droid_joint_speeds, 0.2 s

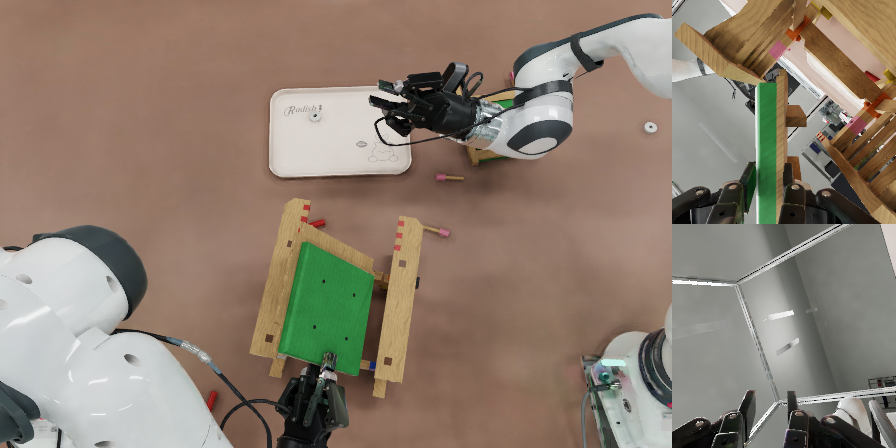R joints -17 45 42 -126 105 96 -64, 439 -56 262, 4 91 42, -29 41 -86, 27. L joints -75 38 -53 -127 87 57 -20, 3 47 226, 97 -22 -2, 15 72 -67, 22. Camera -82 7 1034, 35 2 -94, -1 -100 -2

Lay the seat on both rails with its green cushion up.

[0.00, 0.00, 0.00, 0.00, 0.00, 0.00, 0.00, 0.68, -0.09, 0.16, 0.12, 0.07, 0.05, 0.01, -0.11, 1.00]
